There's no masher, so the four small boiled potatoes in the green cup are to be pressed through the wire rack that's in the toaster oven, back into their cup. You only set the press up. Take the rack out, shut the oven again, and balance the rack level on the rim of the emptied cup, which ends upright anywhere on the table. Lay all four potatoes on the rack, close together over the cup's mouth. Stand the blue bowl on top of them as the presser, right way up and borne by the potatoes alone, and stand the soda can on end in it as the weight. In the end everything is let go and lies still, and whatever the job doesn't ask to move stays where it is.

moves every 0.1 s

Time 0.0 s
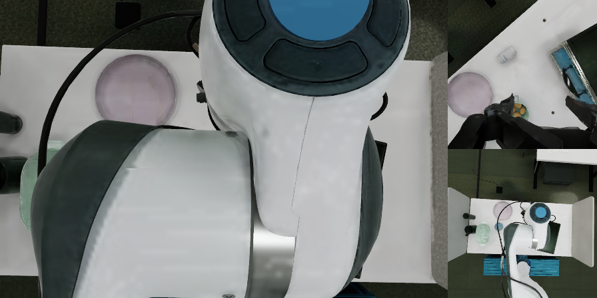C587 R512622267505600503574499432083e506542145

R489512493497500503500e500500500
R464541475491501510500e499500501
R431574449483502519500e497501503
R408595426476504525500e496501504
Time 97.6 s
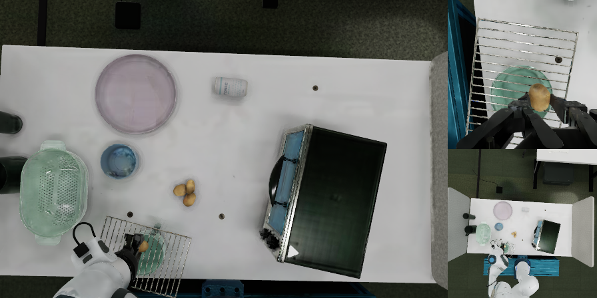C587 R446708188500600500512500599034e494541136

hold
hold
hold
hold
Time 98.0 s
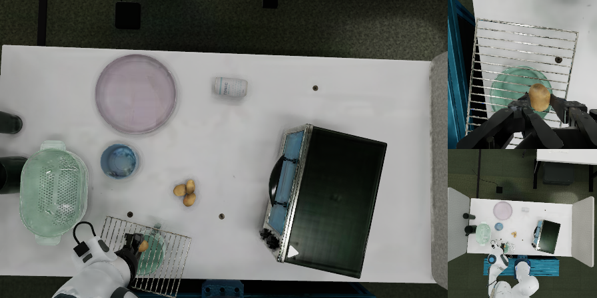C587 R446708188500600500512500599034e493541136

R500499500500500500514
R500499500500500500512
R500499500500500500512
R500499500500500500506
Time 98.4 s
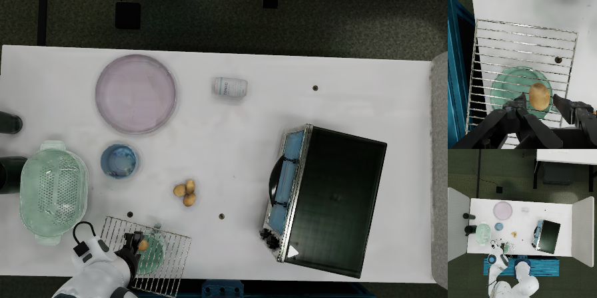C587 R446708188500600500512500599046e494541136

hold
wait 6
R503480504500500500508
R506461509500500500508
R515461521500499500508
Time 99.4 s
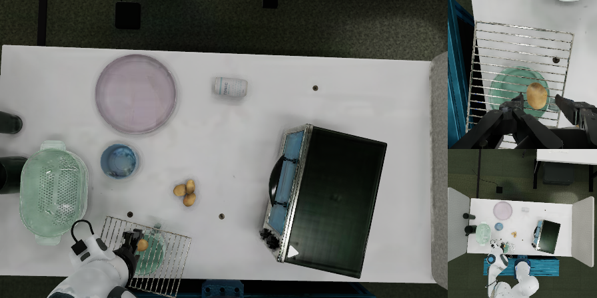C587 R446705190501600500513500599053e495541135

R524466530
R529478533
R533490534
R532497535499497500500
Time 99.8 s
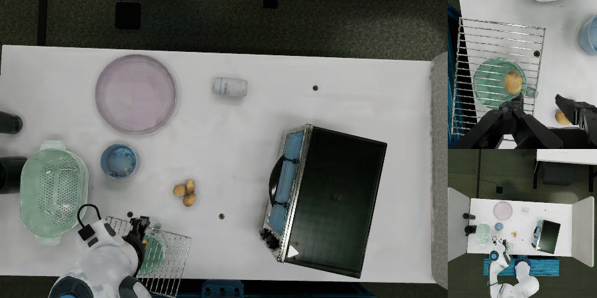C587 R453698201499600501514499599054e499540132

R530499534499496499500
R528507534498496499500
R526515534497496499500
R524521534497497499500
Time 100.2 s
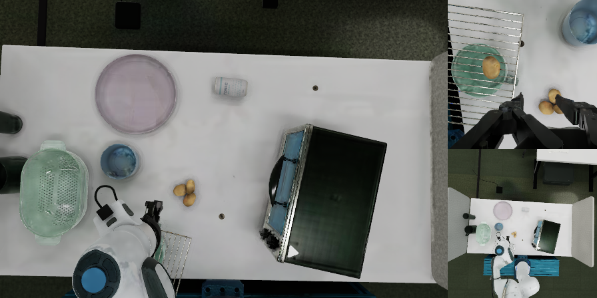C587 R461698210499600502513498599054e500540134

R522530533497497499500
R519537532498497499500
R517539529499496500500
R512533521499496500500
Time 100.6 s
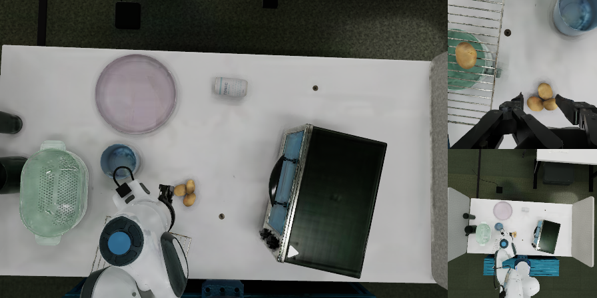C587 R468706219500600501512499599054e497543147

R509530517499496500500
R506525514499497500500
R505522512
R505520511
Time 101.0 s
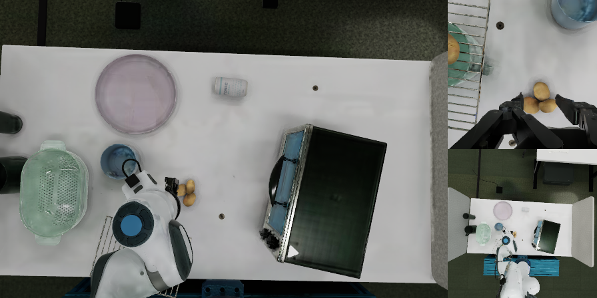C587 R470713223500600500512500599054e494546156

R505518510
R505516509
R505515508
R504514507
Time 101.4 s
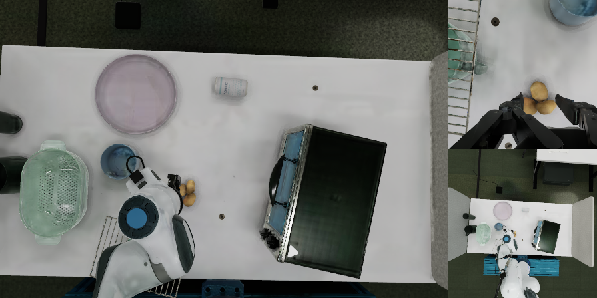C587 R471716224500600500512500599054e493548160

R504514507
R504513506
R504511505
R503508504
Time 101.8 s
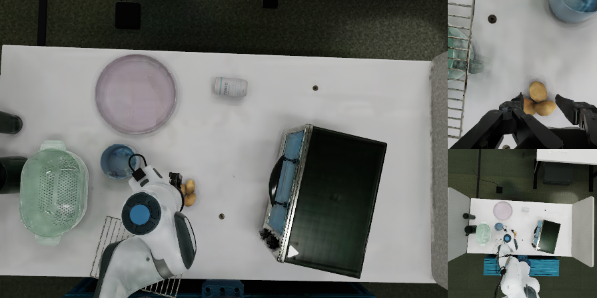C587 R472719225500600499512501599054e493550162

R502506504
R502504504
R502504503
R502504503
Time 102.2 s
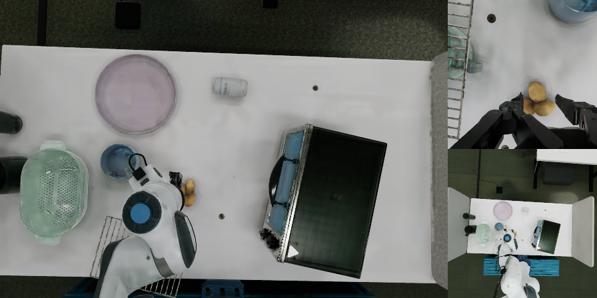C587 R472719226500600500511500599054e493550163

R502504502
R501504501
R500502500
R499501500
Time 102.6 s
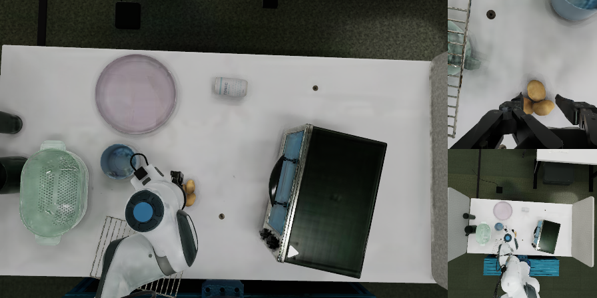C587 R473720226501600500509500600054e492551164

hold
R498499500
R498499499
R498499499
R498499499
R499499499
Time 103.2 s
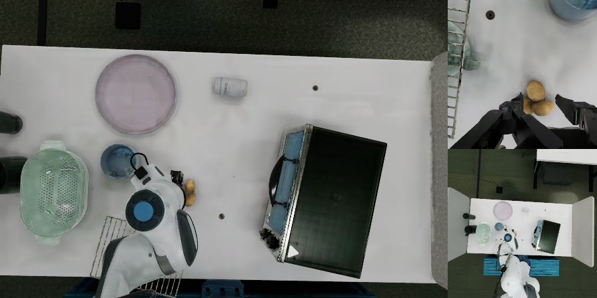C587 R473720226500600500509500600054e492551164

R499499499
R499499499
R498507499500498500500
R498513498
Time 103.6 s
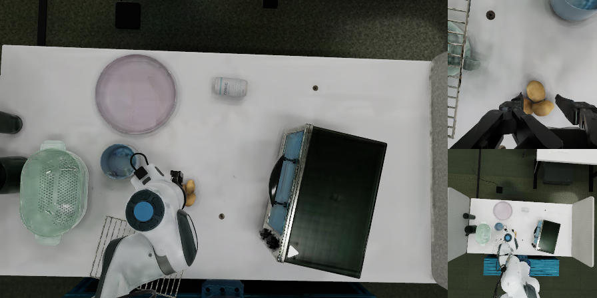C587 R473720226500600500509500600054e492551164

R498518498500497500500
R498521498
R498520499
R498515500
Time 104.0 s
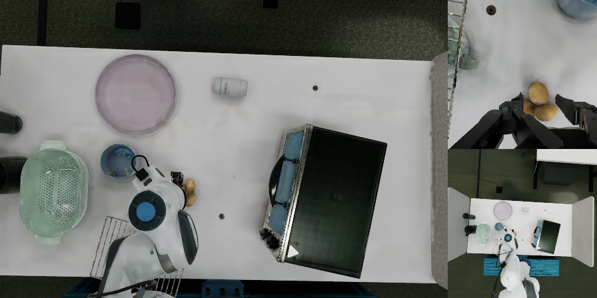C587 R472725226500600500507500600054e491553167

R497513501500498500500
R497511501
R497511501
R497511501500498500500
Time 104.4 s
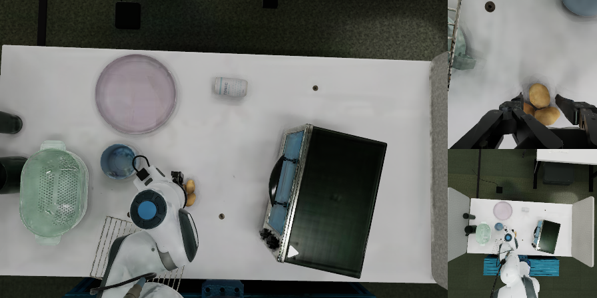C587 R472728226500600500506500600054e490555170

R497509501
R498507501
R498504500
R498503500
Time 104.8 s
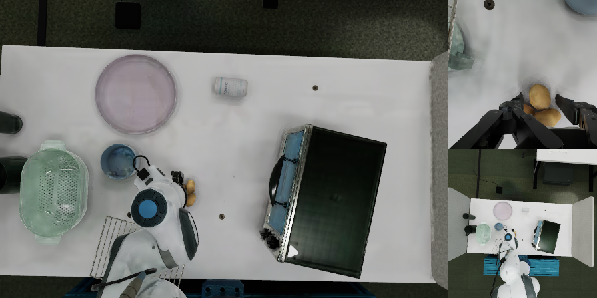C587 R472730226500600500505500600054e489556171

R498502500
R498502500
R498502500
R499502500
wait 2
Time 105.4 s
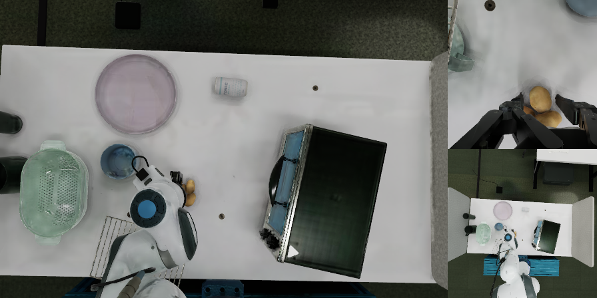C587 R471730226500600500505500600054e489556171

hold
hold
hold
hold
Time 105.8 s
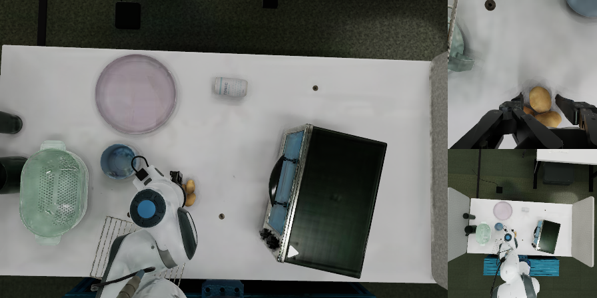C587 R471730226500600500504500600054e489556172

R501499500500500500460
R501499500500501500460
R501499500500501500460
R501500500500501500462
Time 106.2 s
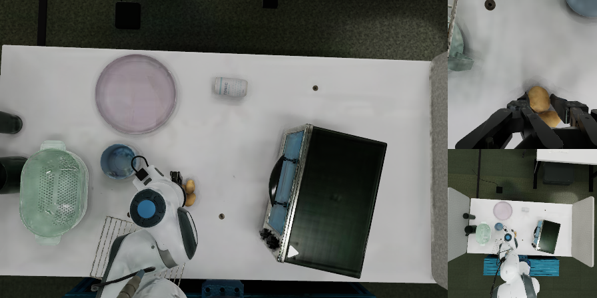C587 R471730226500600500504500600036e489556172

R501500500500501500463
R501500499500501500463
R501500499500501500464
hold
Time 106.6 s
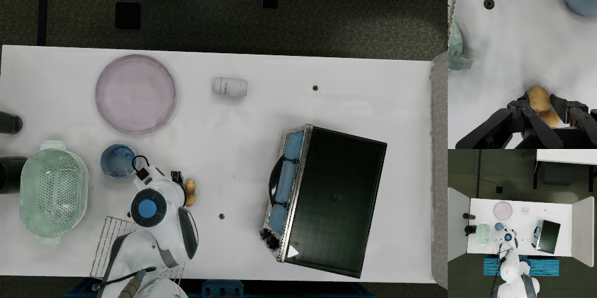C587 R472730226500600500504500600036e489556172

hold
hold
hold
hold
hold
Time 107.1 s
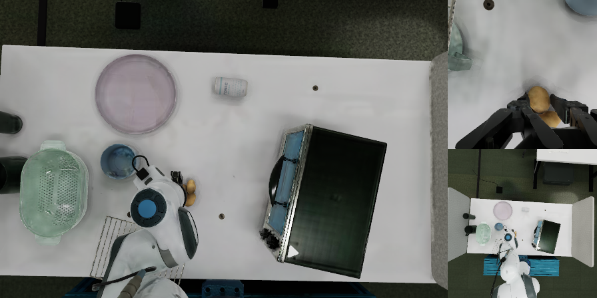C587 R472730226500600500505500600036e489556171

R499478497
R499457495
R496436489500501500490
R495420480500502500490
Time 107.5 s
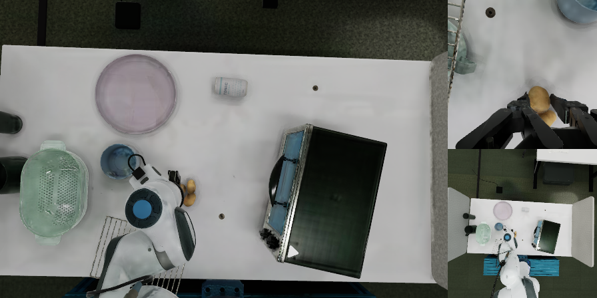C587 R470723227500600500505500600033e491553166

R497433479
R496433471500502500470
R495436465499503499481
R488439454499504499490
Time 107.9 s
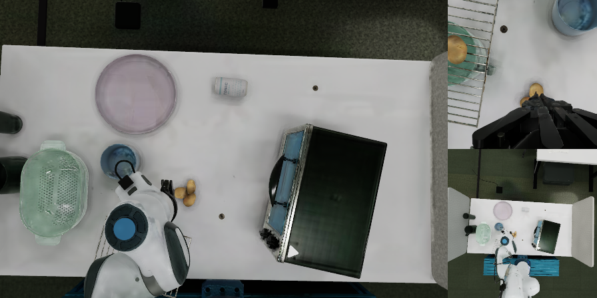C587 R468706222500600500508500600000e496544150

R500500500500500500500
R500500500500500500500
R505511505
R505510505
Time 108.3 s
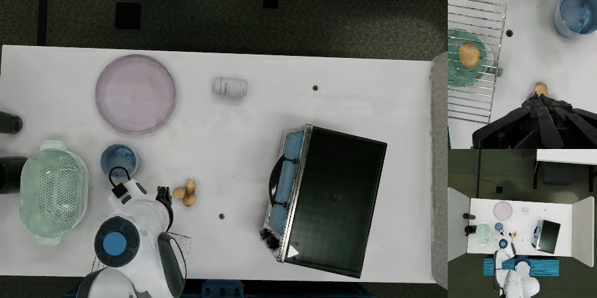C587 R468703219501600500509500600000e497542145

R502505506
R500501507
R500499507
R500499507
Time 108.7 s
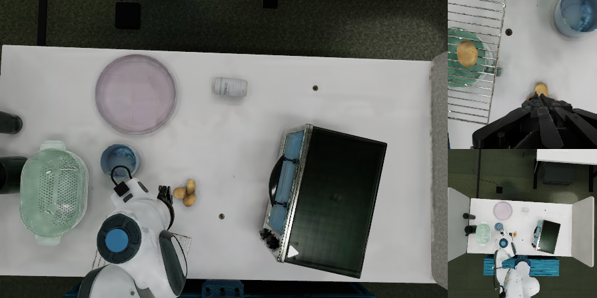C587 R468704220501600500510500600000e497543146

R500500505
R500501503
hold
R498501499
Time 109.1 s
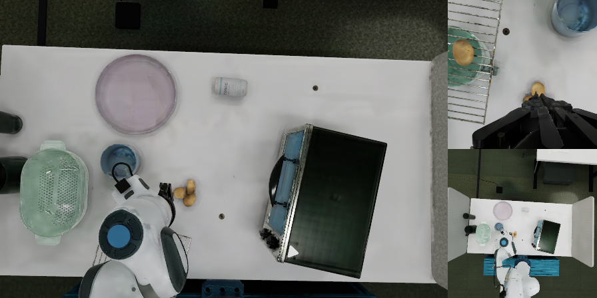C587 R468704221501600500509500600000e497543147

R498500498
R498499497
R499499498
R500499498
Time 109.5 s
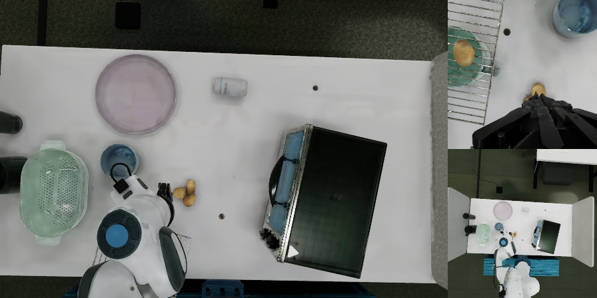C587 R468704221501600500508500600000e497543147

R500499498
R500499498
R504511500500499500540
R506522502500498500540
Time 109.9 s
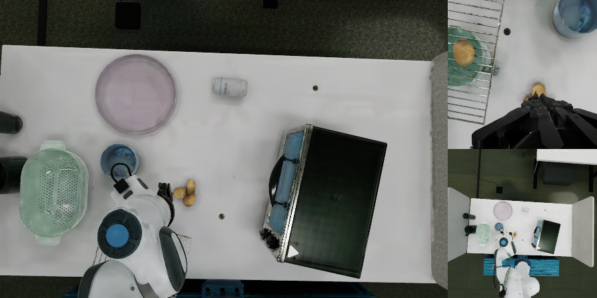C587 R468705221501600500508500600008e496543148

R508529504500497500540
R506526505500498501539
R505525506501498501527
R504521508501498501514
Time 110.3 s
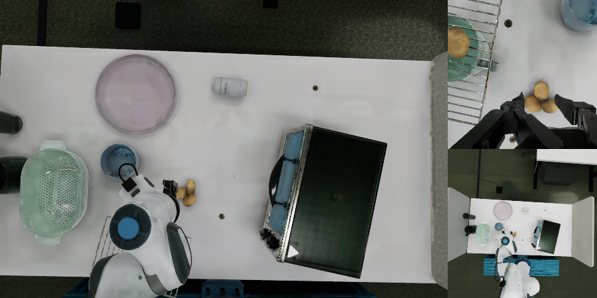C587 R470712220501600498505502600052e495546154

R503518509
R503516509
R503514509502499501500
R503510508
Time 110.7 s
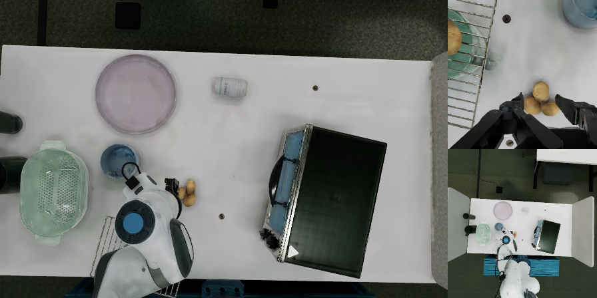C587 R471716221501600498504502600053e493548158

R503509507
R503509507502499501500
R504510507
R504510507
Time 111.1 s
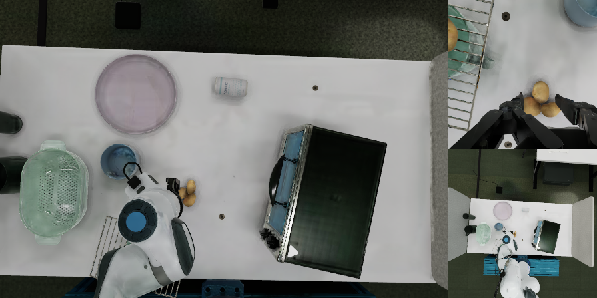C587 R471718221501600498503502600053e493548160

R503508507
R502506507
R502504507
R502502506
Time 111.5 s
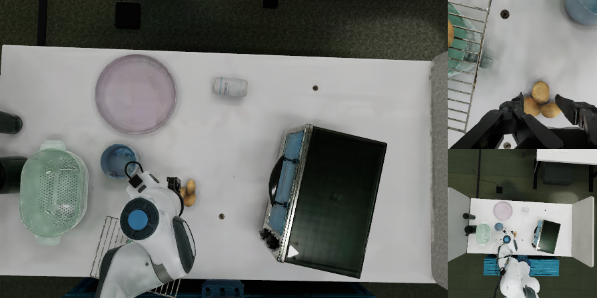C587 R472719222501600498503502600053e492549161

R502502506
R502502505
R501502504
R500502501
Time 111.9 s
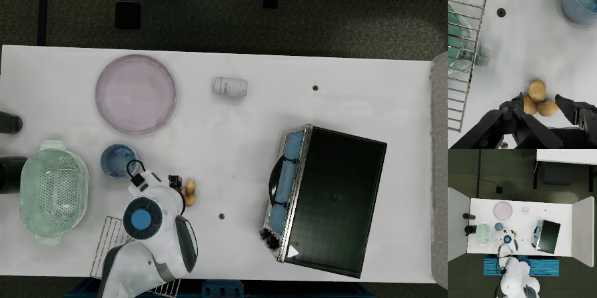C587 R473720223501600500503500600053e493550162

R498501499
R498500498
R498499498
hold
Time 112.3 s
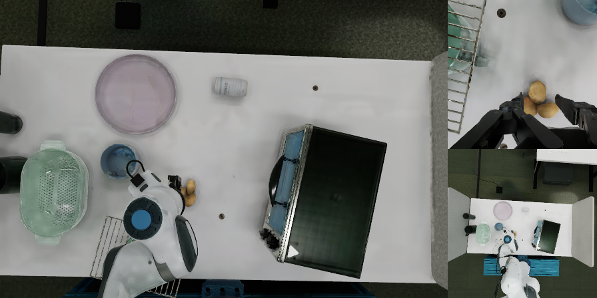C587 R472720223500600500503500600053e493550162

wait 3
R501508500
R501515500
R500521500
R500523499
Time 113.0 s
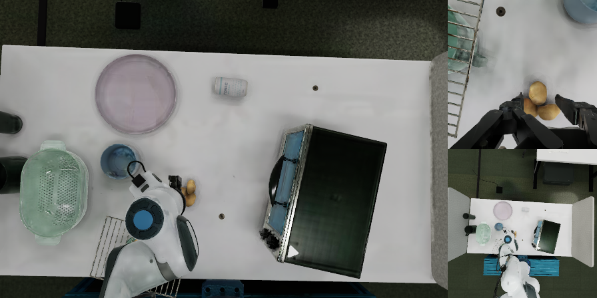C587 R472723223500600500502500600053e492551164

R500522500
R500517502
R500513504
R499511506
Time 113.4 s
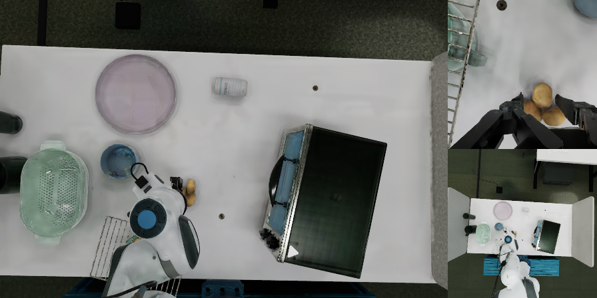C587 R472728222500600500502500600053e491554168

R499511506
R499512506
R500511505
R500509505
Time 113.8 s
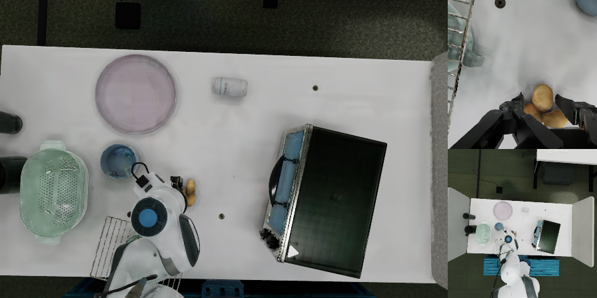C587 R472730222500600500502500600053e490555170

R500506505
R500504505
R500502505
R500502505
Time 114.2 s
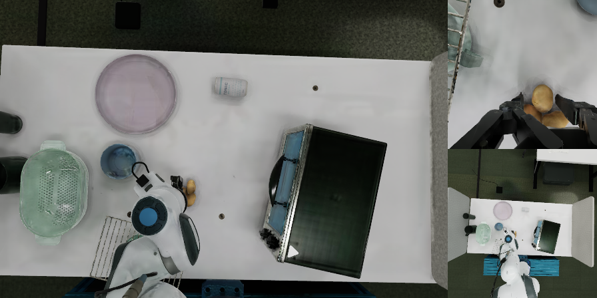C587 R472731223500600500502500600053e490556171

R500502504
R501502502
R502502501
hold
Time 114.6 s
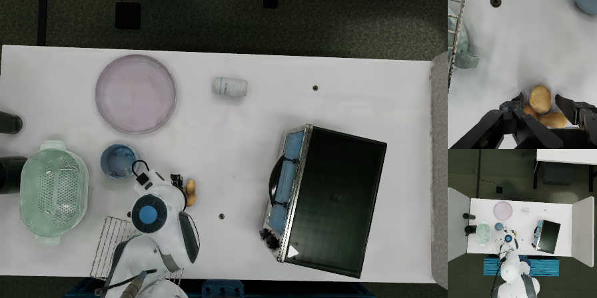C587 R472731224500600500503500600053e489556172

hold
hold
hold
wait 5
R499499499500501500460
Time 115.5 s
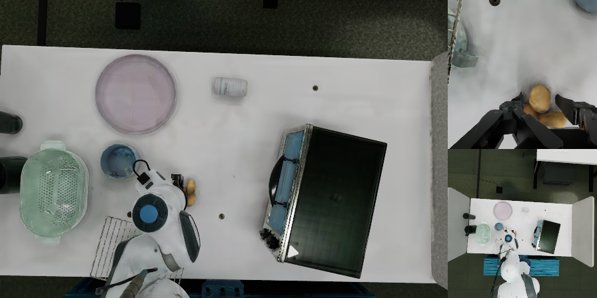C587 R472731224500600500503500600052e489557172

R499499499500501500460
R499499499500501500460
R499499499500500500463
R500499499499500500465
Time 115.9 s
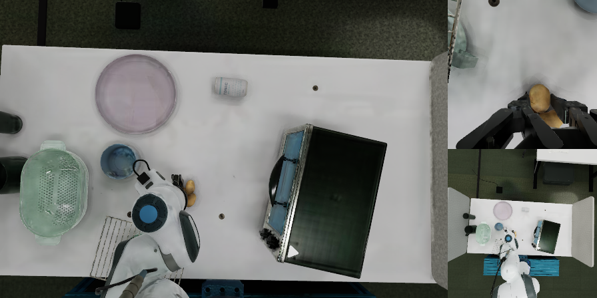C587 R472731224500600500504500600035e489557172

R500499499499500500465
R500499499499500500465
hold
hold
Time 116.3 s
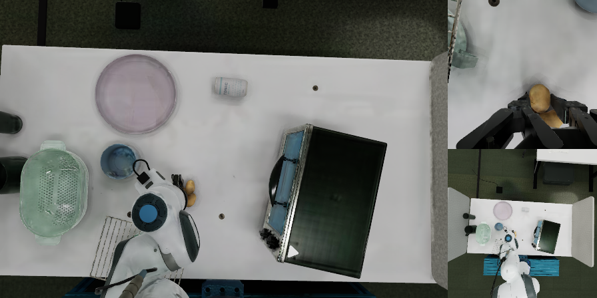C587 R472731224500600500504500600034e489557172

hold
hold
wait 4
R499491499
R499484499
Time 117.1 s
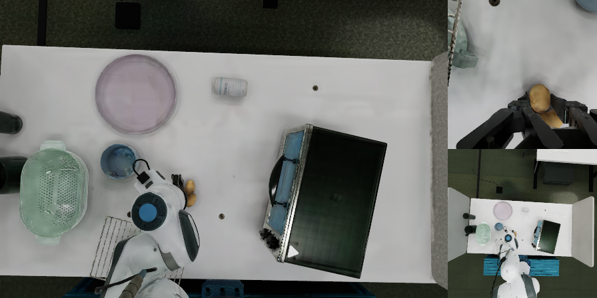C587 R472731224501600499504501600034e490556171

R497461495
R495440492
R492424484
R491415476502500501490
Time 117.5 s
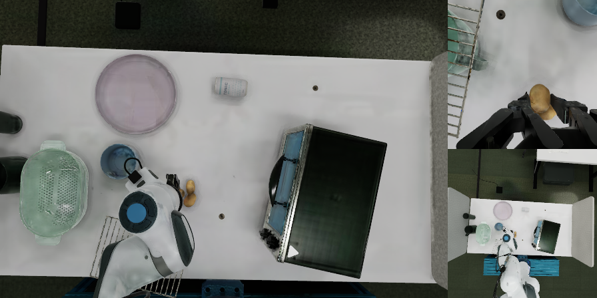C587 R470718223501600498502502600034e493550161

R489417463502499502490
R486423454
R483442449502499501490
R482459449
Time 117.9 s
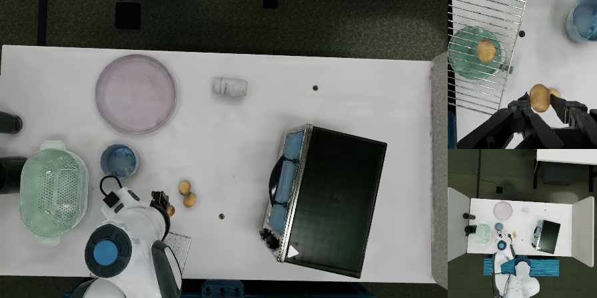C587 R466697213501600498500502600034e500541137

R481473450502500501490
R486485463
R486491464502500502490
R484495462
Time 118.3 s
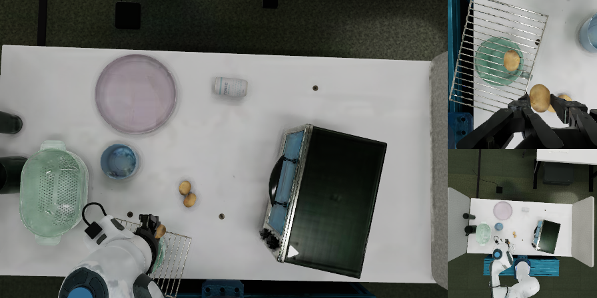C587 R461692201501600499498501600034e503539124

R481496457501500502490
R484496465
R484497464502500501490
R483498463502500501490
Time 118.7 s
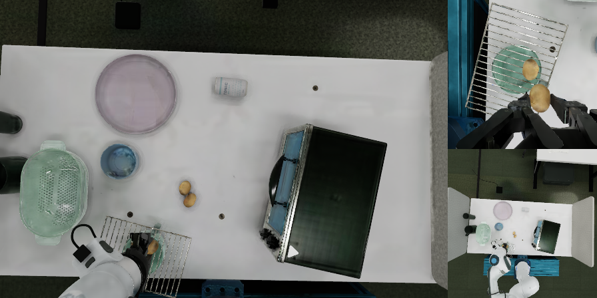C587 R456693190501600498497502600034e505539119

R482500460
R485500466502500502490
R487501471502500502490
R489503476503500502490
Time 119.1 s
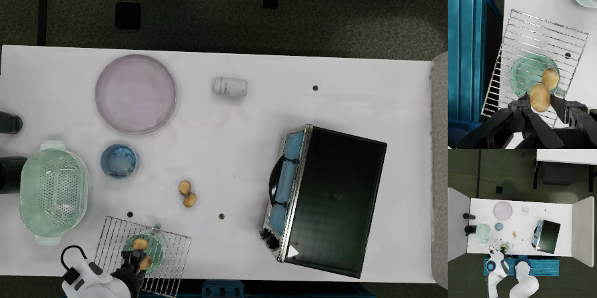C587 R452694181502600497495503600034e506540115

R489504480503501503490
R489504484503501503490
R490503487503501503490
R491502491503501503490
